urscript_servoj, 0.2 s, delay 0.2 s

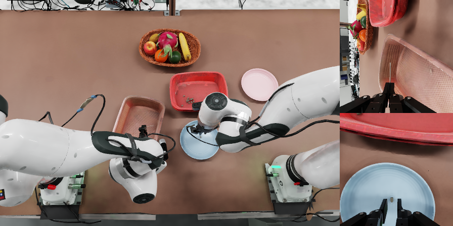R joints 24 8 38 -149 -8 155 59, 178 -135 58, -1 -1 -100, 19 -98 1, 21. L joints -78 6 -15 -146 67 115 -61, 179 139 137, 82 8 -57, -57 -6 -82, 4. Camera -89 23 1049, 35 0 -94, -1 -100 0
servoj([0.4244, 0.1385, 0.6698, -2.6067, -0.1378, 2.7035, 1.0320]) # right
rq_move(195) # right
servoj([-1.3563, 0.1049, -0.2566, -2.5545, 1.1655, 2.0035, -1.0694]) # left
rq_move(243) # left

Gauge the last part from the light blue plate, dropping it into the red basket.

servoj([0.4840, 0.1652, 0.6331, -2.6279, -0.2135, 2.7589, 1.2071]) # right
rq_move(255) # left
